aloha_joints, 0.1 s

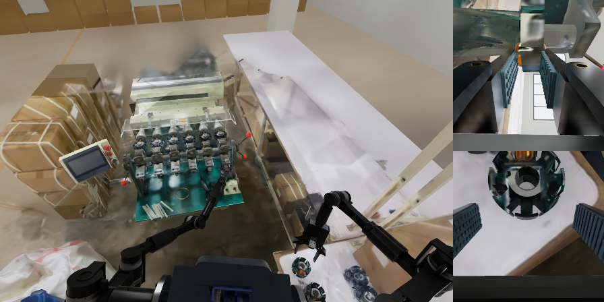R joints -14 31 -84 101 95 -136, 304 -362 152, -40 15 -91, 34 94 0, 84. L joints 41 92 -29 81 38 116, 743 52 199, 95 -32 0, 0 0 100, 21. Camera -83 11 1297, 68 4 -73, 7 -100 1
[0.711, 1.608, -0.500, 1.413, 0.672, 2.033, 0.25, -0.247, 0.546, -1.466, 1.771, 1.655, -2.368, 0.99]

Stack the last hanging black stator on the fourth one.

[0.715, 1.623, -0.472, 1.434, 0.678, 2.016, 0.00, -0.242, 0.545, -1.466, 1.773, 1.659, -2.368, 1.00]
